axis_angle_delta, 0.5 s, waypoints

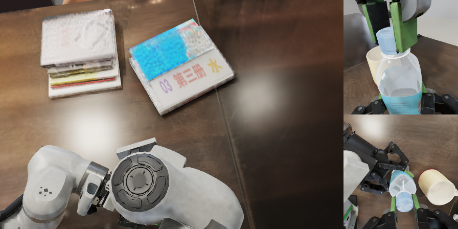R 181 61 176, 1 -1 -100, 25 -97 1, 31. L 177 54 75, -48 -84 -26, -87 49 0, 56. Camera 115 36 848, 39 -5 -92, -13 -99 0

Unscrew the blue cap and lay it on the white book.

right position: 0.0 0.0 0.2; rotation: 0.00 0.01 1.00 61.9; gripper: 0.0
left position: 0.0 0.0 0.0; rotation: 0.35 0.05 -0.94 0.1; gripper: 1.7
